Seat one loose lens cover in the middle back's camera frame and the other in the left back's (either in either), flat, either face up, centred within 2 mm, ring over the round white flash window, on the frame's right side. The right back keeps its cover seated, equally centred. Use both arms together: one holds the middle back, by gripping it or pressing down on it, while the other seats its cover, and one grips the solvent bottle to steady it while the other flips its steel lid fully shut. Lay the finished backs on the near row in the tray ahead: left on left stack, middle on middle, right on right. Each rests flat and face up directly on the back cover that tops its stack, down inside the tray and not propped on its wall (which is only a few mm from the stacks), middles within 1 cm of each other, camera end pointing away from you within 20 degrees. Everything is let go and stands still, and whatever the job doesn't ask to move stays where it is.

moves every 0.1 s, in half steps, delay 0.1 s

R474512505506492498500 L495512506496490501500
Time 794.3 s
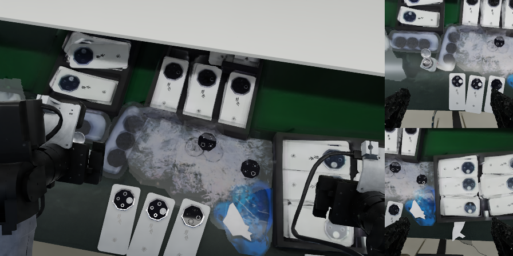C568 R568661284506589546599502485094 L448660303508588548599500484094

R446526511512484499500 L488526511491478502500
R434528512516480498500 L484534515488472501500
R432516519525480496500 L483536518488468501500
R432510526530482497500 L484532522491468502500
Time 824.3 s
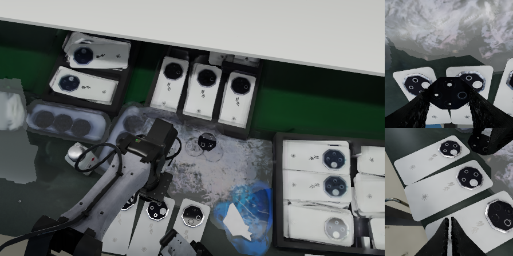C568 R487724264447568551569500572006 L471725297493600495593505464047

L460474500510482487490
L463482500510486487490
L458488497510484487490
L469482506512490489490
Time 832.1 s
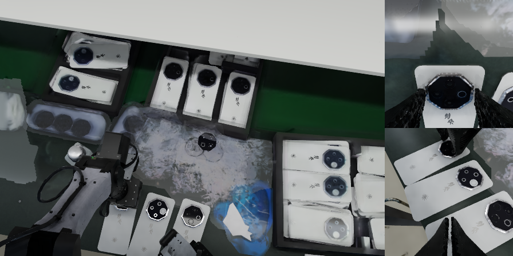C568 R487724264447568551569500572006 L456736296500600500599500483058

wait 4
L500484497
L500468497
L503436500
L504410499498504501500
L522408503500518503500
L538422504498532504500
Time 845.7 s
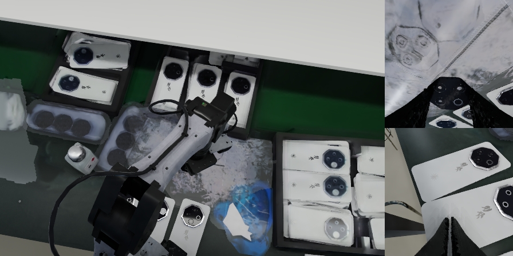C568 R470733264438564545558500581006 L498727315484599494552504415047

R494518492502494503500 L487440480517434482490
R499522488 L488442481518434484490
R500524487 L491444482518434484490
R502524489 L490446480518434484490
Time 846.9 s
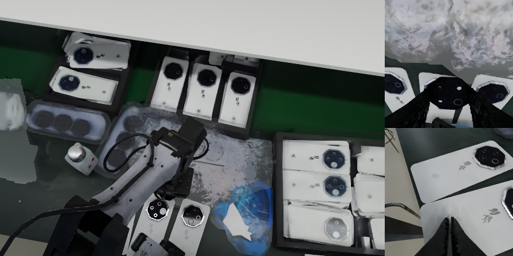C568 R469736264435561545557500582006 L485727297491599491598508484047

R502510493 L487460482518434487490
R502510493 L486462481519434486490
R502510493 L487470482519434488490
R502510493 L487476482519434488490
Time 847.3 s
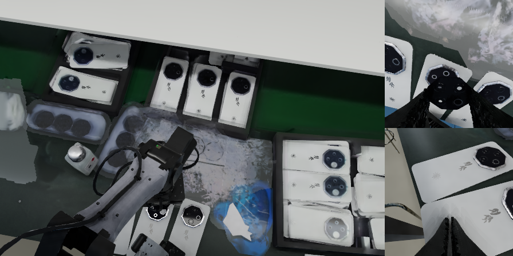C568 R469736264435561545557500582006 L481727292493599491599508513047

R502510493 L494486492519444488490
R502508493 L497490500518456487490
R502508493 L504490509518466487490
R502510493 L508486514518472487490
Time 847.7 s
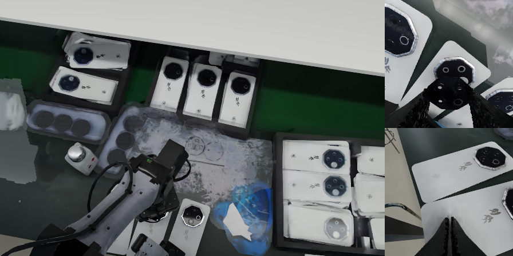C568 R469736264435561545556500583006 L477730286494599492593509535047

R502508493 L509480516519478488490
R502508493 L510478517516482488490
R504508495 L512480519516486488490
R504508495 L512482519514490489490
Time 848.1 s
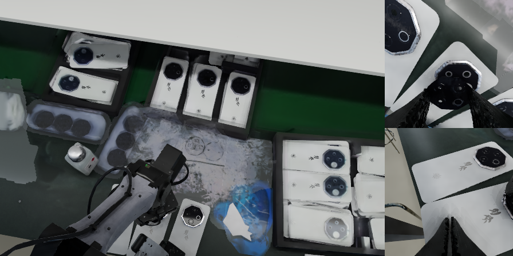C568 R469736264435561545556500583006 L477733286495600493590508542047

R504508495 L510484517514492489490
R504508495 L510480517513492490490
R504508495 L510476517511492492490
R504508495 L510472517511492492490
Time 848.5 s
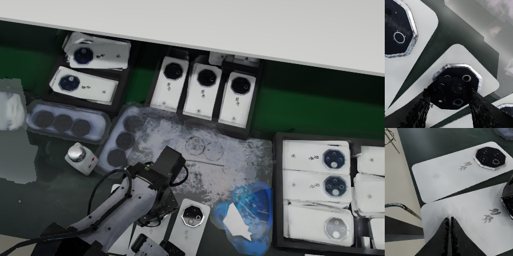C568 R469736264435561545556500583006 L477735286496600495590506544047

R504508495 L509472516511494492490
R504508495 L509472516511494492490
R504508495 L509472516511494492490
R504508495 L508472514510494493490
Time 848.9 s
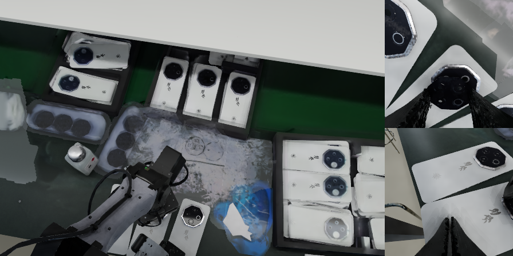C568 R469736264435561545556500583006 L477735286496600495589505545047

R504508495 L507476512508496494490
R504508495 L504484509505498496490
R504508495 L504492505
R502506496 L502494503
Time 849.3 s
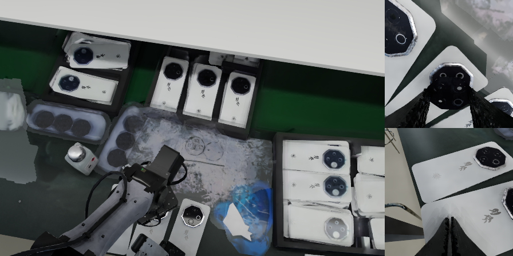C568 R469736264435561545556500583006 L478732288499600499588502547047

R502506496 L502494503
R500504497 L502496503
R500504497
R500504497
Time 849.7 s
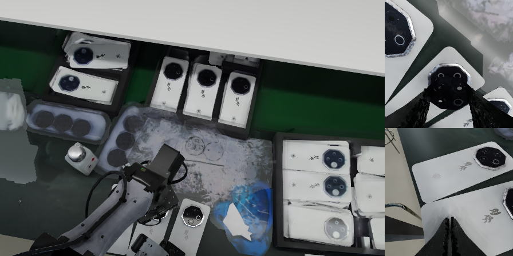C568 R469736264435561545556500583006 L478732288499600500588501547047

R502504496
R500504497
R500504497
R502504496
R500504497
R500504497
R500504497
R500504497
R502504496
R500504497 L499506498
R500504497 L499512498
R500504497 L499518498502500499490
R500504497 L500522500
R502504496 L500528500
R500504497 L500530500
R500504497 L500528500
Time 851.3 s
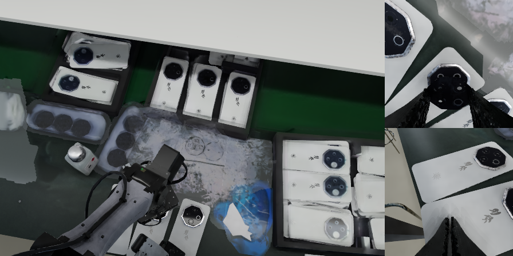C568 R469736264435561545556500583006 L478732288500600500588500547047

R500504497 L499526498
R502504496 L499524498
R500504497 L499524498
R502504496 L498522497
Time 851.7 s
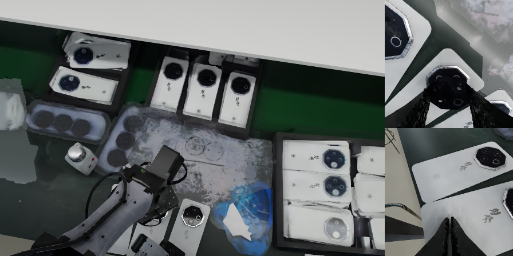C568 R469736264435561545556500583006 L478733289500600501588499547047

R500504497 L498522497
R500504497 L498520497
R500504497 L499514498
R500504497 L498508501
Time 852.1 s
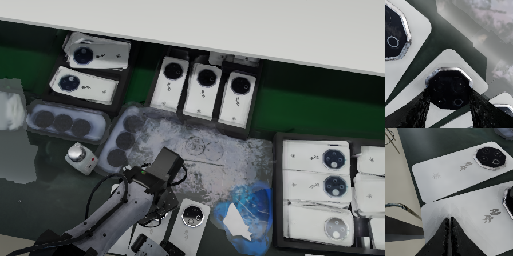C568 R469736264435561545556500583006 L478735288500600501588500547047

R500504497
R500504497
R500504497
R500504497
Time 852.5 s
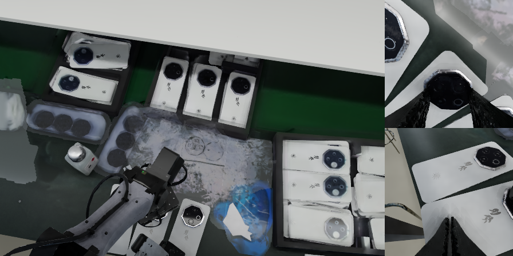C568 R469736264435561545556500583006 L478736288500600501588500547047

R500504497
R500504497
R502504496 L499502498
R500504497
R500504497 L499502498
R500504497 L500502500
R500504497
R500504497
R500504497
R500504497
R500504497
R500504497
R500504497
R500504497
R500504497 L500500500500500500514
R500504497 L500500500500500500513
R500504497 L500500500500500500508
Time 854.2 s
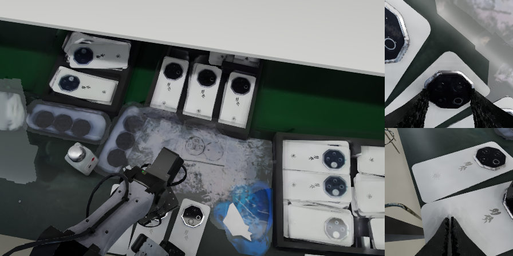C568 R469736264435561545556500583006 L478736288500600501588500547054

R500504497
R500504497
R500504497
R500504497 L500496500
R502504496 L500492500
R500504497 L500488500
R500504497 L500482500
R502504496 L500482500
R502504496 L500484500
R500504497 L500484500
R500504497 L500484500
R500504497 L500484500
R500504497 L500484500
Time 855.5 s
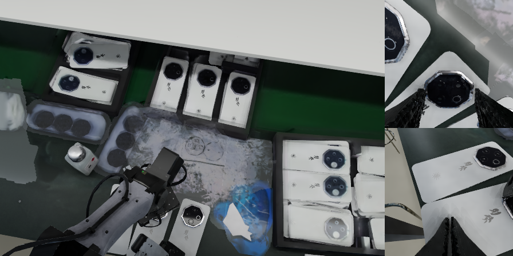C568 R469736264435561545556500583006 L478736288500600500588500547058

R500504497 L501484502
R500504497 L502484503
R500504497 L502488503
R500504497 L501490502
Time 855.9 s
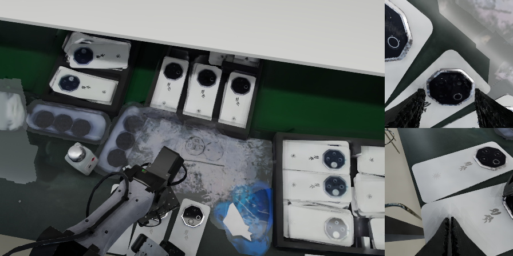C568 R469736264435561545556500583006 L478735288499600500588501547058

R500504497 L501494502
R500504497
R500504497
R500504497
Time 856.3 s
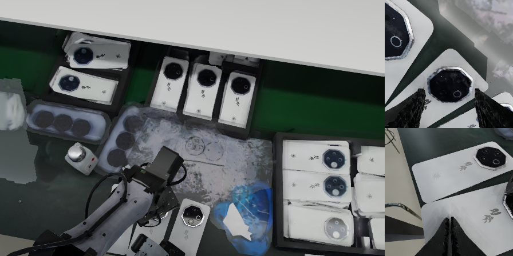C568 R469736264435561545556500583006 L478734288500600500588500547058

R500504497 L501500502502500499470
R500504497 L501500502502500499470
R500504497 L501500502502500499485
R500504497
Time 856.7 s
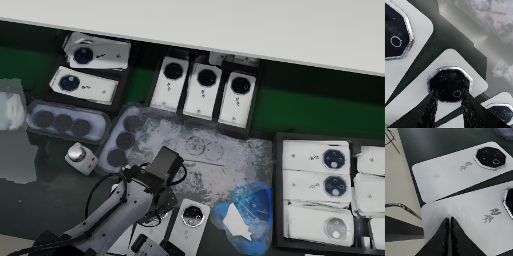C568 R469736264435561545556500583006 L478734288500600500588500547029

R502504496
R500504497
R500504497 L501506502
R500504497 L500510500
R500504497 L500514500
R500504497 L500516500
R500504497 L500518500
R500504497 L499520498
R500504497 L498522497
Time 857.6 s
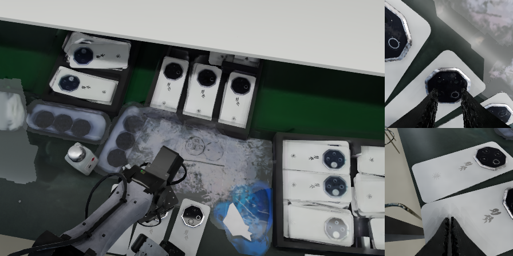C568 R469736264435561545556500583006 L478734289501600502588499547029

R500504497 L496524495
R500504497 L498524494
R500504497 L496522495
R500504497 L496520495
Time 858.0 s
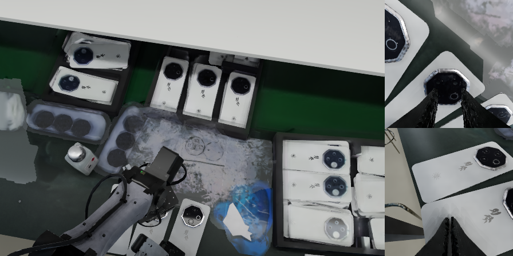C568 R469736264435561545556500583006 L478734289501600502588498547029

R500504497 L497520492
R500504497 L497520492
R502504496 L497518492
R500504497 L496514495
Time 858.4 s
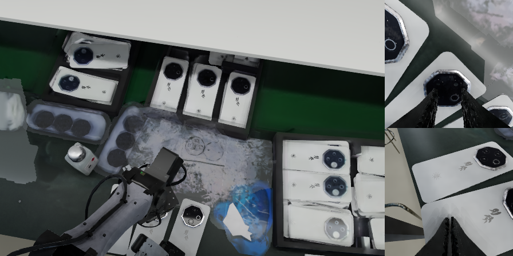C568 R469736264435561545556500583006 L478735289501600502588498547029

R500504497 L498510497
R500504497 L499506498
R500504497 L498506497
R500504497 L498504497
R500496497 L496494495
R500488497 L498484497
R500484497 L494460499500504503500
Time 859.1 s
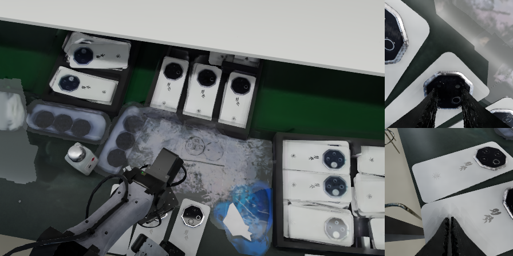C568 R469736263435561545556500583006 L478736288501600502588499547029

R500482497 L490436500502508503500
R505458504499506498500 L475424504512518506512
R508434514502514499500 L464418509522528509512
R519424526500530497509 L452430513530536513516
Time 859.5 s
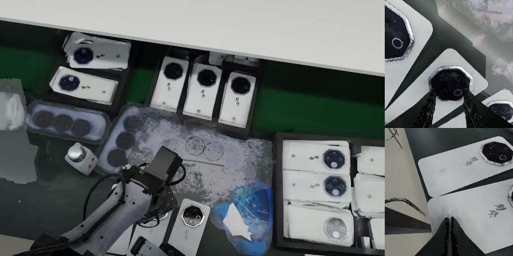C568 R470736260436566540554501584006 L477732288500600503590498543037

R520416547503546500509 L443448510532540516510
R525422564504558502514 L436468505532542519515
R535432571506566501509 L440474513535544516511
R539442573508570501513 L448472527540546513515
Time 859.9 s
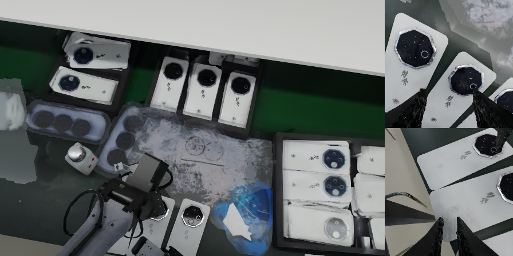C568 R474731259446573541562502578020 L470727287498599514596499526057

R539442573510572503509 L454470535544546509510
R536438575512572506513 L457472539548546507515
R535436576512574509509 L458474541548546504510
R536438575512574509513 L464482542547546503514
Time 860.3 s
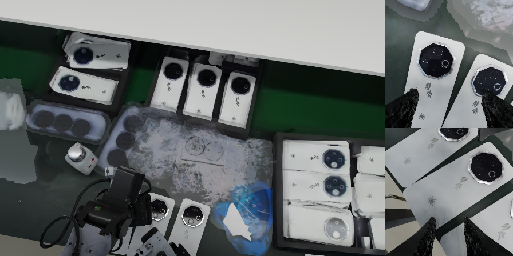C568 R480731263464580548579499561037 L461727287499596528600499507076

R539442576510574507509 L469490543547548500510
R542448576509574506513 L490494540539540498506
R546452575511574504509 L504494542533532498500
R549454576511574504513 L515480544529524498500
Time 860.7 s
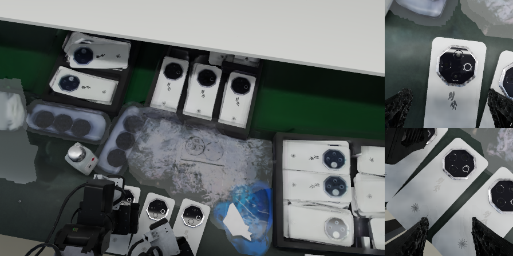C568 R485728266479584551592499540054 L453732288503592539600500492089

R549454573511572504508 L514474539525516496500
R549454573511572504512 L511472534520508497500
R551456572511572504509 L507474530518504497500
R550460570514570505513 L506476525515504496500
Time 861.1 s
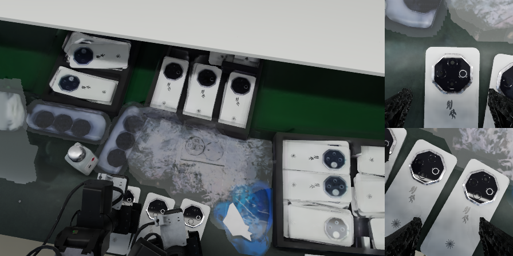C568 R490728270495587548599498514069 L455732290506590543599500485089

R549464569514568505509 L507476522515504496500
R540464560517554502505 L506478521513502498500
R533468558518548504508 L505480516512500499500
R527472557520542503508 L501486512507500500500
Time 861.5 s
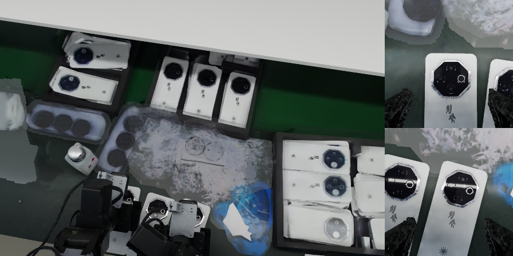C568 R496728274508590543599496490082 L455730292508588546599500483089

R527476560520540503500 L502492506
R524476559521538504500 L501496504
R517470557524530505500 L501496502
R511472554524524505500 L500496503
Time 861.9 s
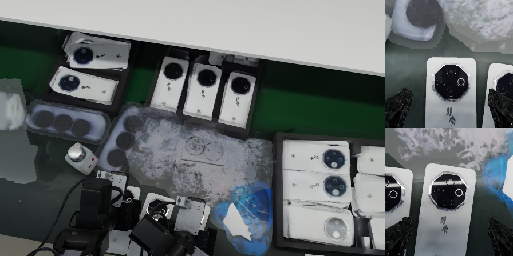C568 R499730275514591539597495478088 L455729292508587548599500483089

R507474552524520505500 L500496503
R507480552524520505500 L500496503
R505478554524518505500 L500496503
R502476553525518506500 L500496503
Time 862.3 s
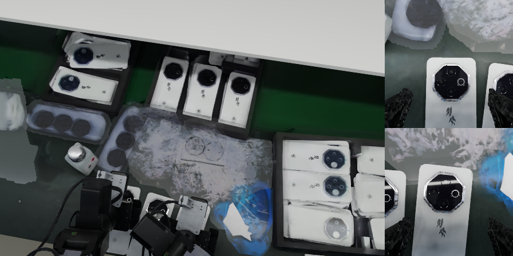C568 R500731275516591538597494475088 L455729292508587548599500483089

R502472553526516505500 L500496503
R499470553528516507500 L500496503
R499470553528516507500
R499470553526514505500
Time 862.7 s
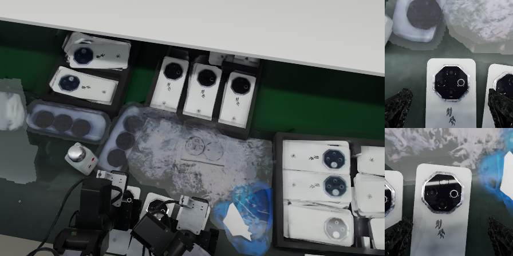C568 R501732275516591538596494473088 L455729293508587549599500483089

R501470549525512504500
R499472543522508503500
R497476532517506502500
R498482521511504502500
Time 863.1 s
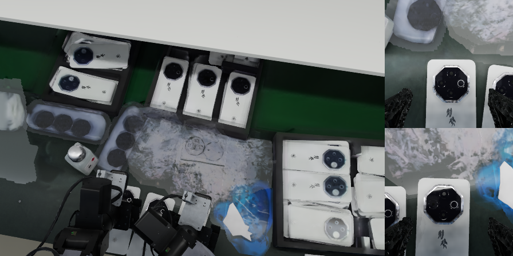C568 R501730279517589543595497468088 L455729293508587549599500483089

R498486511507502500500
R501492504
hold
hold
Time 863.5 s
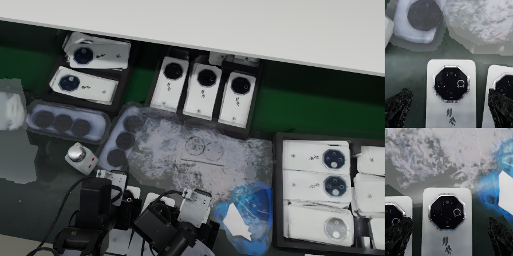C568 R501729282518587546594498467088 L455729293508587549599500483089

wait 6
R499514498 L500516500
R499526498 L500526500
R499536498 L500534500
R502536496 L499532498
R507544492 L499534496
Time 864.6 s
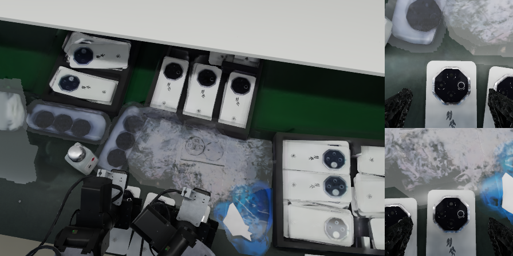C568 R500728283516586548594501467088 L455730294508587549599500483089

R512550489494500495500 L499532498
R513554488494500495500 L498536497
R513550488494500495500 L499532496
R512546489494500495500 L498528494
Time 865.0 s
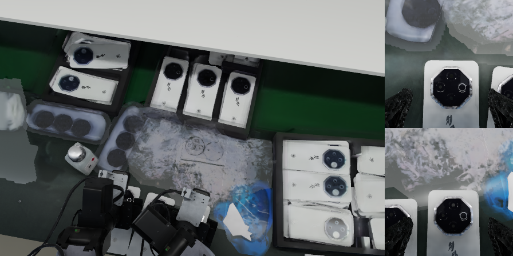C568 R499730283515586549594502467088 L455732294508587548599500483089

R510544490494500495500 L498526497
R512546489494500495500 L498530494
R512546486492500493500 L498532491
R514544485492500493500 L498528491
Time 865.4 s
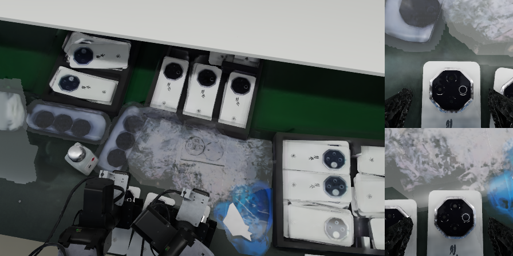C568 R499732283515586549594503467088 L455734294508587549599500483089

R514538485492500493500 L497522492
R515536486494500495500 L497518492
R515536486494500495500 L498520491
R514534485492500493500 L497520490
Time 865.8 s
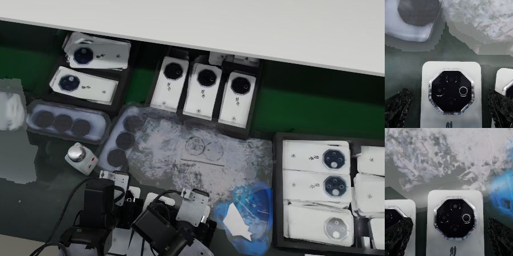C568 R499733283515586549594502467088 L455735294508587549599500483089

R512528489494500495500 L497520490
R505516494 L498516491
R502508496 L498508497
R500504497
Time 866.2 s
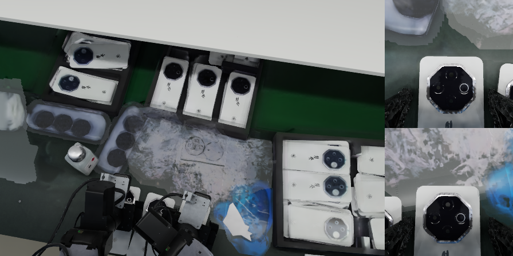C568 R501737282518587547594499467088 L455737293508587549599500483089

L499504498
R500502497 L500504497
L500504497
L499504496
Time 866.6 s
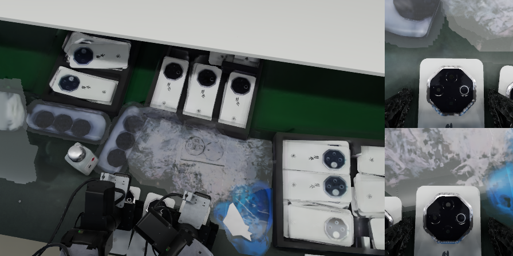C568 R501737282517587547594499467088 L455737294508587549599500483089

L499502496
L499504496
L499504496
L499504496
L499502496
L499502496
L499502496
L499502496
L499502496
L499502496
L499502496
L499502496
R499502498500500500495 L499502496497500500495
R499502498500500500495 L499502496497500500495
R500502500500500500494 L499502496499500498494
R502500499499500498494 L500502497499500498494
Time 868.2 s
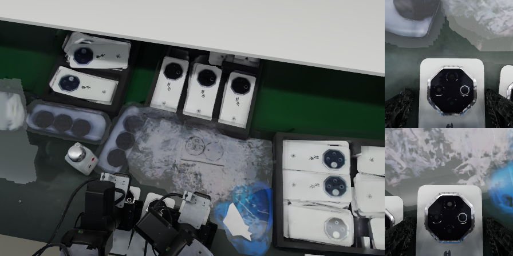C568 R500737282516587547594500466083 L455737294508587549599501483084

R502500499499500498494 L500502497499500498494
R500500500500500500494 L500502497499500498494
R500500500502500499494 L502502496499500498494
R500500500502500499494 L502502496499500498494
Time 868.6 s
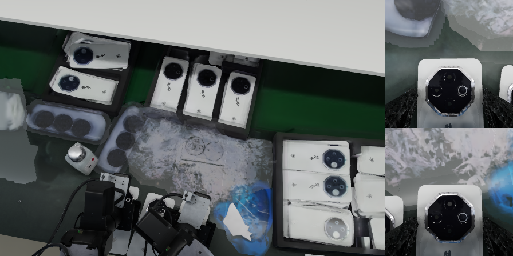C568 R500737282516587547594500466075 L455737294508587549599501483076

R502500499502500499494 L502502496499500498494
R503500500500500497495 L502502496499500498495
R503500500500500500495 L502502496499500498495
R503500500502500499507 L502502496499500498507
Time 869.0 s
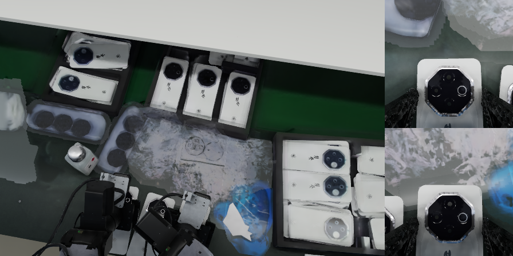C568 R500737282516587547594500466074 L455737294508587549599501483074

L502502496
L502502496
L502502496
L502502496
L502502496
L502502496
hold
R505470504499500498490 L502470503500502500490
R506438508 L505438506
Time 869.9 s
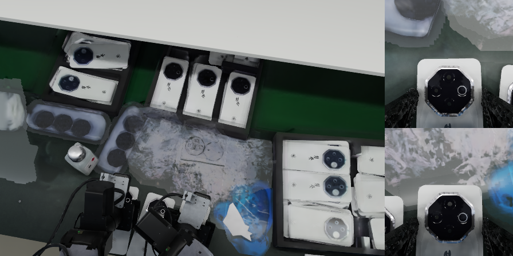C568 R500737282516587547594500466074 L455737293508587549599501483074

R512400529 L511400532
R514362552503498500490 L516366565507500500490
R519376576507496502490 L523380595513502500490
R527410580507492500490 L529418598513502500490
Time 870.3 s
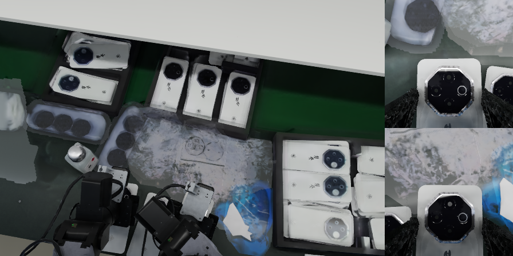C568 R502727287518587546593500464074 L456725296509588546598499482074

R536448575502488496490 L529458596508502501490
R523462555502488496490 L521468579511500502490
R515464566504486499490 L523456598520500503490
R513470578506486501490 L528452614526502501490
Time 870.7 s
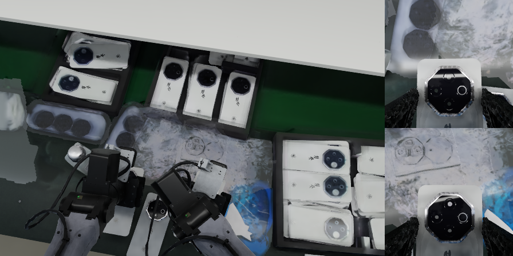C568 R509721297519586547593499464074 L460723304510590542598498480074

R518472594507486502490 L532452633528502501490
R509470583511488504490 L525452621530500500490
R501464589515486506490 L528448624533500500490
R500462597516486505490 L531448632533502500490
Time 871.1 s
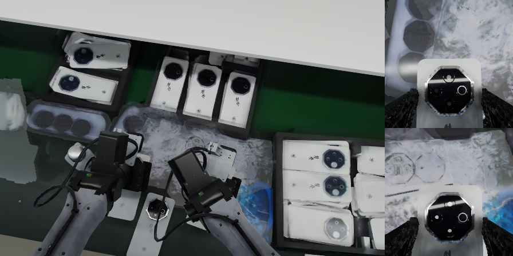C568 R516722305520588544594495466074 L463723313511591541597498478074

R506462615518486507490 L537448647533502500490
R506462598519490506490 L530450627533502500490
R507462597519488506490 L530450624533502500490
R505460601519486506490 L532452626531502502490
